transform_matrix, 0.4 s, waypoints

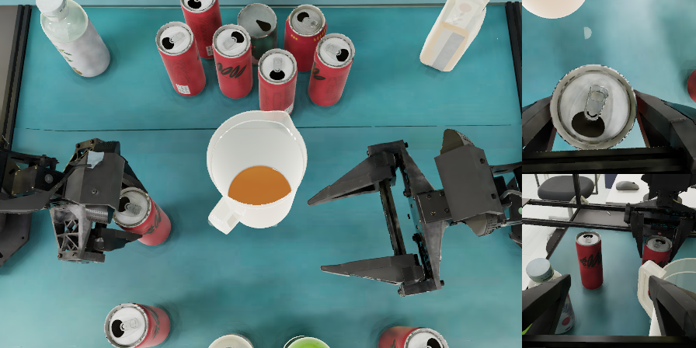R -73 -55 275, -16 96 -21, 99 17 0, 64. L -18 180 116, -4 -59 -81, -100 5 1, 55. Camera -165 6 807, 28 1 -96, 0 -100 -1
right matrix: -0.036 0.986 -0.162 -0.073 0.208 0.166 0.964 -0.055 0.978 0.001 -0.211 0.275; gripper: 0.064
left matrix: -0.034 -0.999 -0.038 -0.018 -0.808 0.050 -0.588 0.180 0.589 0.011 -0.808 0.116; gripper: 0.055

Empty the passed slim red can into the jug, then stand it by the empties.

right matrix: -0.035 0.986 -0.162 -0.073 0.207 0.166 0.964 -0.055 0.978 0.001 -0.210 0.275; gripper: 0.065
left matrix: -0.051 -0.998 -0.048 -0.024 -0.817 0.069 -0.573 0.180 0.575 0.010 -0.818 0.141; gripper: 0.043
